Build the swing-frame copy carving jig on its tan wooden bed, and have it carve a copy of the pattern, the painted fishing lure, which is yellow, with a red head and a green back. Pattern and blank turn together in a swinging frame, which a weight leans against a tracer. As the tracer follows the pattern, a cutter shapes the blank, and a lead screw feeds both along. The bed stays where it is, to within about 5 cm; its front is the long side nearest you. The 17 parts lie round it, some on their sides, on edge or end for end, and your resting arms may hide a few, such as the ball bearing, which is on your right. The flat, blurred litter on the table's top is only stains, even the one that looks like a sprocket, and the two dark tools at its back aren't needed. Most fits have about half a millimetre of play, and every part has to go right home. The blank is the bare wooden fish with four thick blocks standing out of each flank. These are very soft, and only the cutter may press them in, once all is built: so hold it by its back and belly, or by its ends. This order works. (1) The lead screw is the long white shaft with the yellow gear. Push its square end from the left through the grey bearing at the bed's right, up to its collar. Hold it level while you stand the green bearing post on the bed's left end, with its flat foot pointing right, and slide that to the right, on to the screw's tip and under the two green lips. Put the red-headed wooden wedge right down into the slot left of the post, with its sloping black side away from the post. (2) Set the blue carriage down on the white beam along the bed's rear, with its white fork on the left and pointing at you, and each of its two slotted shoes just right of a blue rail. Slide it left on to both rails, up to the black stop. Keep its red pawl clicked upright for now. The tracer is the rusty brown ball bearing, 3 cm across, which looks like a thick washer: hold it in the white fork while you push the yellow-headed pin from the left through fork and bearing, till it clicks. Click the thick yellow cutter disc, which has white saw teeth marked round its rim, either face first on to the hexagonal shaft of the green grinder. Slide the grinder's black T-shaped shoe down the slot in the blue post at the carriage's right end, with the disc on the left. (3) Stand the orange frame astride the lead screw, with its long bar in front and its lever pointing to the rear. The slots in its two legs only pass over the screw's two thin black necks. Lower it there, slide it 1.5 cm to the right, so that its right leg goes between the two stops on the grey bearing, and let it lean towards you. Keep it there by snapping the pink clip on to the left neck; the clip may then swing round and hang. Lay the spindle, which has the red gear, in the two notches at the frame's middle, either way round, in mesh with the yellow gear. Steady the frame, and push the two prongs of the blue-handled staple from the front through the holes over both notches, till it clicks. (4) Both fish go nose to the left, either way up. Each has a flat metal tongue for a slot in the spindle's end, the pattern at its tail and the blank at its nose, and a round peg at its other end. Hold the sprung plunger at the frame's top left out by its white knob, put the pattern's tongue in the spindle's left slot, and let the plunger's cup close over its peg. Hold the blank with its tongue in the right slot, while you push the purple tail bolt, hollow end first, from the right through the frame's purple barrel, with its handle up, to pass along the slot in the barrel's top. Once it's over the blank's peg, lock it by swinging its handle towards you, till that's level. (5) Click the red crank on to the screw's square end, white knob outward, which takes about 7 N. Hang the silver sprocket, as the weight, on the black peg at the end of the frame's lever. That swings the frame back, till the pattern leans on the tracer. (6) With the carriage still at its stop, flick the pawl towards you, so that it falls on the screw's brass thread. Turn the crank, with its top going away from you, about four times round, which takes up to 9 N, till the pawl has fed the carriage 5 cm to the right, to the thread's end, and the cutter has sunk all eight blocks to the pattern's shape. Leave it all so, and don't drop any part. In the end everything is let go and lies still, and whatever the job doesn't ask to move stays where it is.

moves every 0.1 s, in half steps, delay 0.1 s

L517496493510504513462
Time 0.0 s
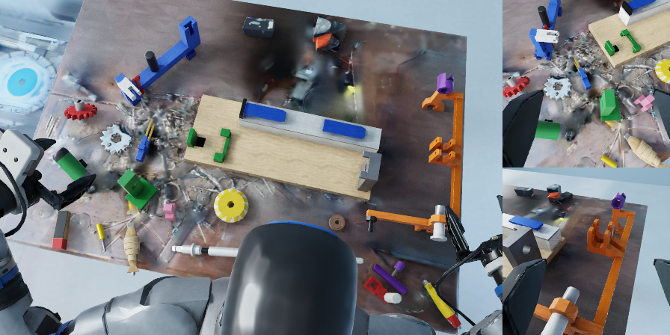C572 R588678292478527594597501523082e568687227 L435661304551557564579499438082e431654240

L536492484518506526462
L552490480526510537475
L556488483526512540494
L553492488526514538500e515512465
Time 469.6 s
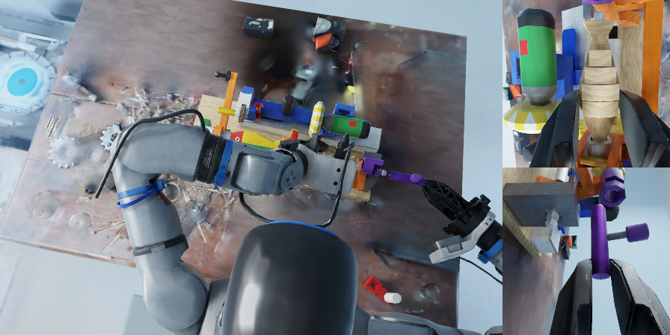C572 R572684302429508570495400506014e589664239 L530682313553575540483555418027e468634298

R499484506506500501490
R499484506506500501490
R501484506506500501490
R501482504509500503490
R499482504509500503490
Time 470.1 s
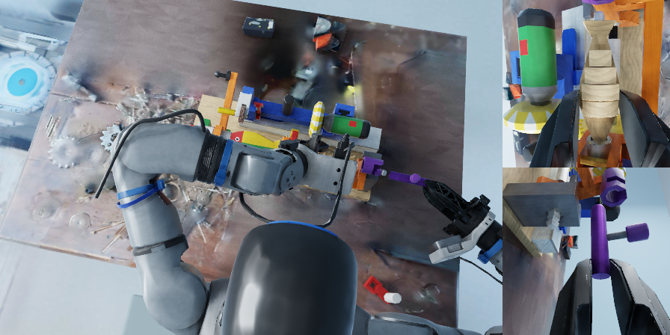C572 R572684302429508570495400506014e589664239 L530682313553575540483555418027e468634298

R499484506506500501490
R499484506506500501490
R499482506506500501490
R499480506509500503490
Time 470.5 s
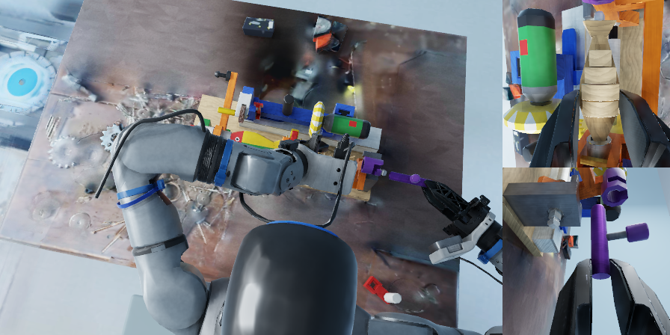C572 R572684302429508570494400506014e589664239 L530682313553575540483555418027e468634298

R499480506509500503490
R491476507510500502490
R483472511510500502490
R480468513512500502490
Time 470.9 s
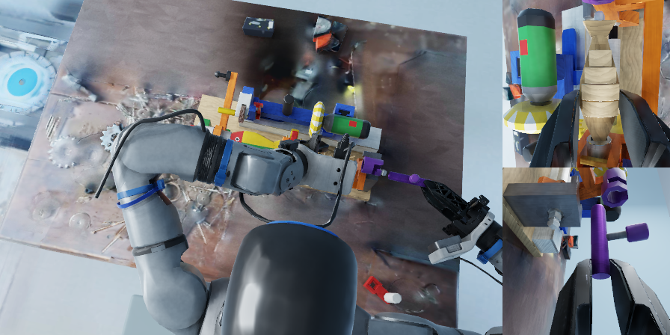C572 R572685302429508570494400506014e589664239 L530682313553575540483555418027e468634298

R482464515515500504490
R489472510512500502490
R495478507510500502490
R499482506509500503490
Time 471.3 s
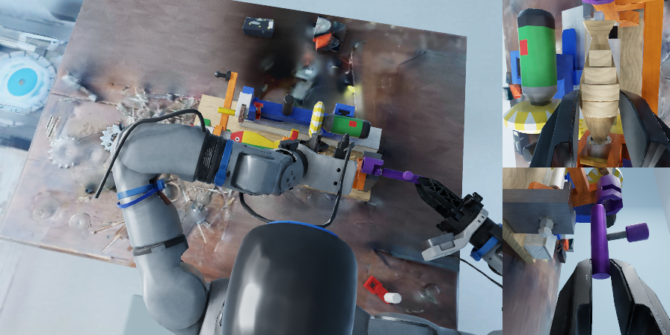C572 R569683303429507570494400503014e589664238 L530682313553575540483555418027e468634298

R499482506509500503490
R501482506507500503490
R501480506507500503490
R501480504507500503490
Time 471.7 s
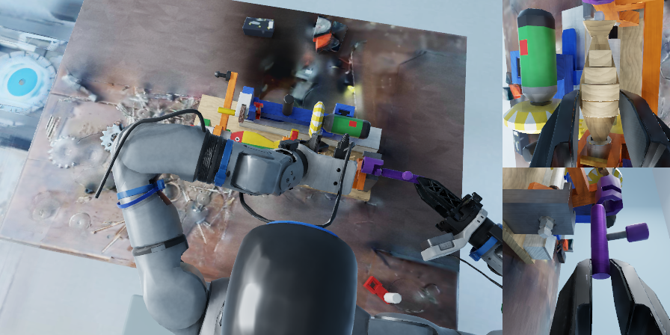C572 R569683303429506570494400503014e589665238 L530682313553575540483555418027e468634298

R499480504508500501490
R499480506508502501490
R499480506509500503490
R501478506509500503490
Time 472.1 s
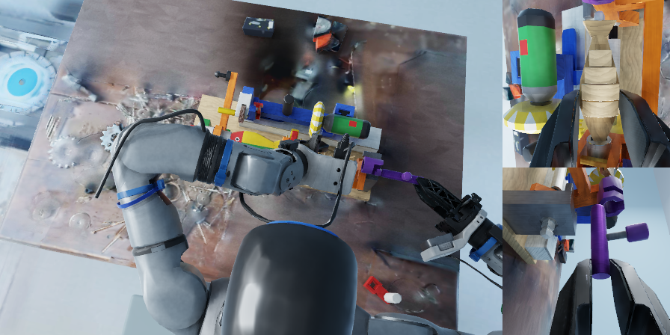C572 R569683303429507570494400503014e589665238 L530682313553575540483555418027e468634298

R501478506509500503490
R501482504506500501490
R501482506506500501490
R501482506506502501490
R501482506506502501490
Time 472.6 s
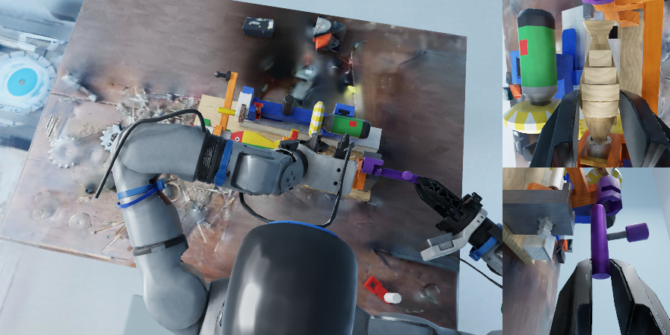C572 R569683303429506570494400503014e589665238 L530682313553575540483555418027e468634298

R501480506509500503490
R501476506509500503490
R501478506509500503490
R501482504506500501490
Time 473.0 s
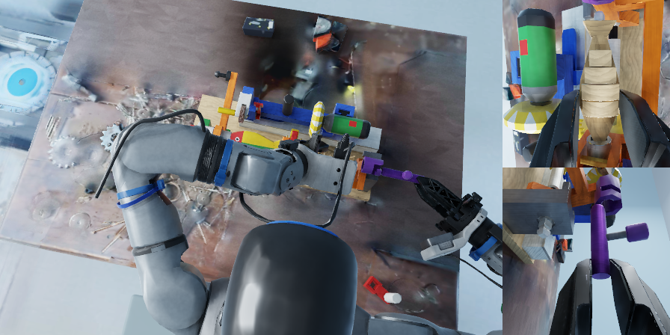C572 R569683303429506570494400503014e589665238 L530682313553575540483555418027e468634298

R501480504507500503490
R501480504507500503490
R501480506509500503490
R501480506508500501490
R501480506508500501490
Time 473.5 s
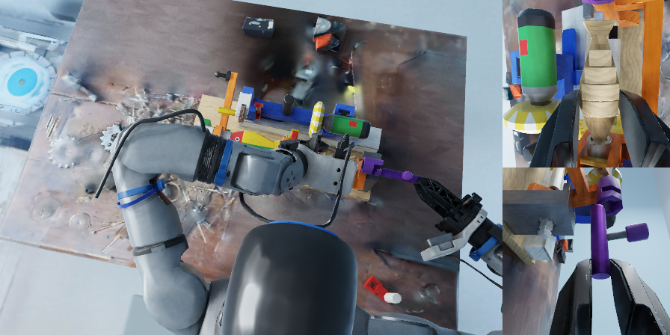C572 R569683303429506570495400503014e589665238 L530682313553575540483555418027e468634298

R501482506506500501490
R501482506506500501490
R501474506510500502490
R501470508513500506490
R501470508513500506490
R503474508510500502490
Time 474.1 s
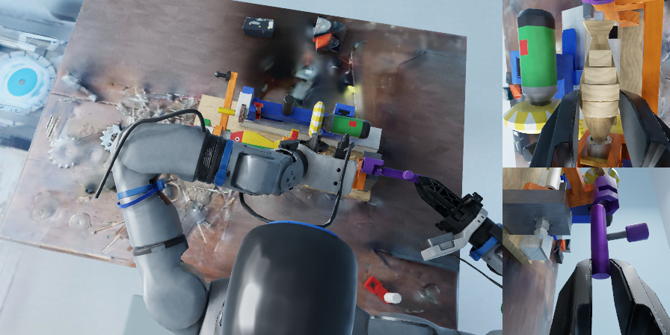C572 R569682303429504570496400501014e589665238 L530682313553575540483555418027e468634298

R503480506506502501490
R501482506506500501490
R501480506506500501490
R501478506508500501490
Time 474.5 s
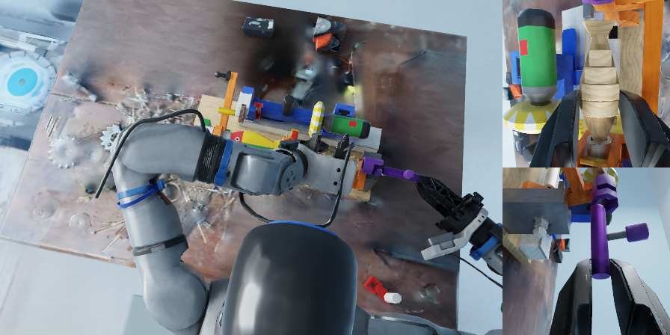C572 R569682303429504570496400501014e589665238 L530682313553575540483555418027e468634298

R501480504506500501490
R501480504508500501490
R501480504508502501490
R501480504509502503490
R501478506509500503490
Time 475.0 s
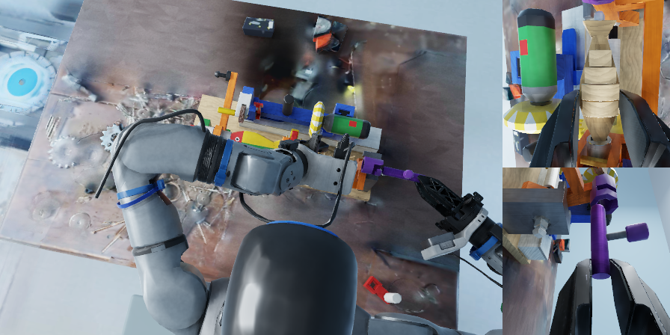C572 R569682303429504570496400501014e589665238 L530682313553575540483555418027e468634298

R501476508509500503490
R501478506509500503490
R501482504506500501490
R501482504506500501490
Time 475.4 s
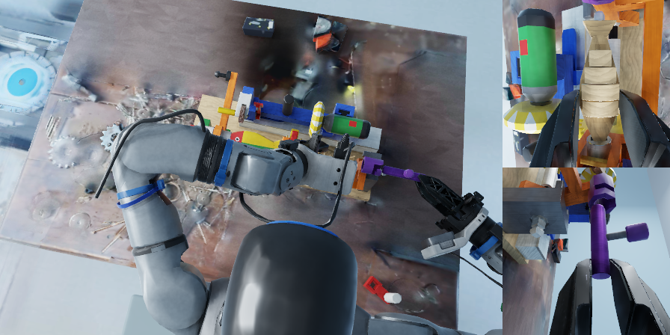C572 R569682303429503570496400501014e589665238 L530682313553575540483555418027e468634298

R501482504506500501490
R501482504506500501490
R501482504506500501490
R501482504506500501490
R501486504
R500492502
R500496502
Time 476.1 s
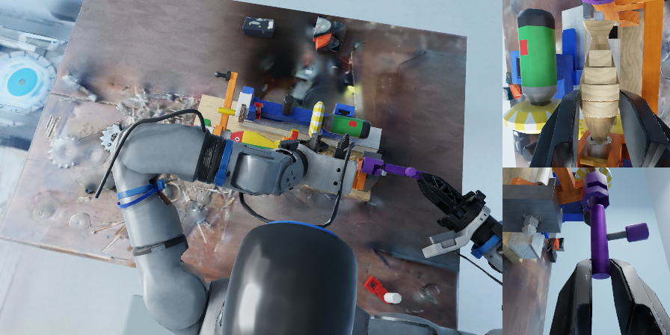C572 R569680304429502570496400499014e589664238 L530682313553575540483555418027e468634298

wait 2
R500502498500500502490
R500506498499500504490
R500508498
R498510498
R496508499
